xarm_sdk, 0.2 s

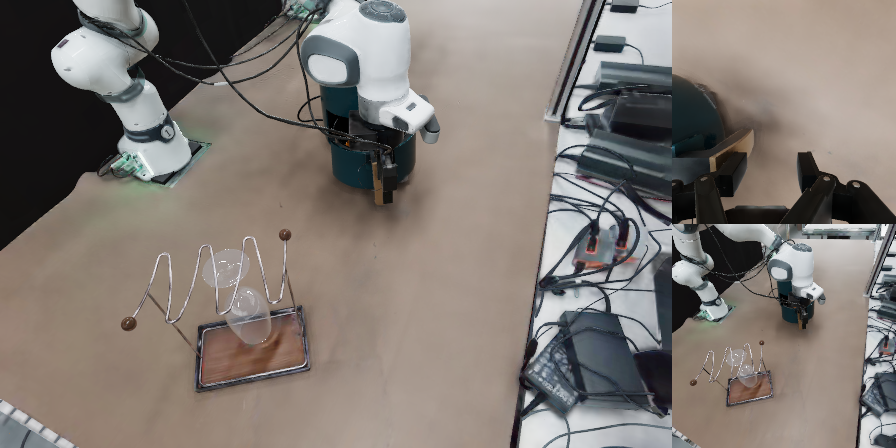R 662 -5 111, 0 0 -100, 49 -87 0, 52. Camera 888 -607 724, -34 57 -75, 91 41 -10
arm.set_servo_cartesian([662.3, -4.8, 111.2, 179.7, 0.0, 29.6])
arm.set_gripper_position(703)

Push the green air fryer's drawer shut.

arm.set_servo_cartesian([647.9, 19.3, 111.0, 179.7, 0.0, 29.4])
arm.set_gripper_position(712)
